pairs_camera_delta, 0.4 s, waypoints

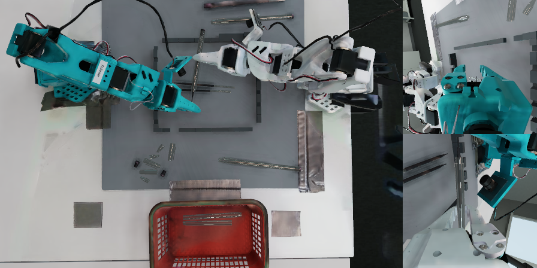R -4 -142 801, -89 -17 42, -42 -7 -91, 8. L -18 -46 802, 71 26 65, -65 -10 75, 22. Camera 865, -2 -1 -100

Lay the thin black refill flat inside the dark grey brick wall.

R: position x=-1 y=+4 z=+0 grip=-8 | L: position x=+7 y=-21 z=+0 rotation rx=+1.8 ry=+1.1 rz=-2.9 grip=-8
